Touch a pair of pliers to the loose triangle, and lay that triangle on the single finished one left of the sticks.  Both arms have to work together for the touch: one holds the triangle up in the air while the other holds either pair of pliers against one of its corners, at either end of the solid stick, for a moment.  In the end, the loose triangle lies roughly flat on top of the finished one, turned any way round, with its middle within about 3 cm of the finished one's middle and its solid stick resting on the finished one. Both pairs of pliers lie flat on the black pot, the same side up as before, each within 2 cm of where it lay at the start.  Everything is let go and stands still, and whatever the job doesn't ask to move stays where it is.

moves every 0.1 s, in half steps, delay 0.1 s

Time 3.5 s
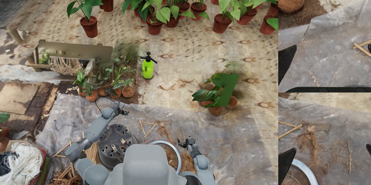C556 R587850372483557580598501521102e598784225 L462847437533578554586500449102e396777317

L546518495496504505500
L540516492496504505500e510478531
L551522488494504506500e516476537
L567524483494506506500
L547516488496504505500
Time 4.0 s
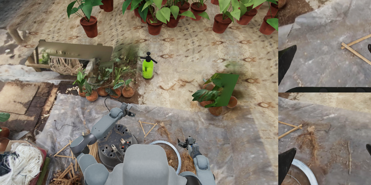C556 R587850372483557580598501521102e598784225 L475852435532581549584500446102e400773325

L540516485495504503500e516486526
L547520481494504506500e520482532
L566522474494506506500
L545514482498504504500
L537514480496502505500
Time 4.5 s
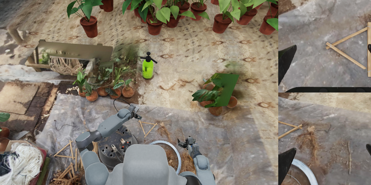C556 R587850372483557580598501521102e598784225 L490857429531584544582500442102e408771333

L547520474493504504500e524484528
L568520466493508504500
L540512481498504504500
L536514478496502505500
L546520472494502506500e533488524
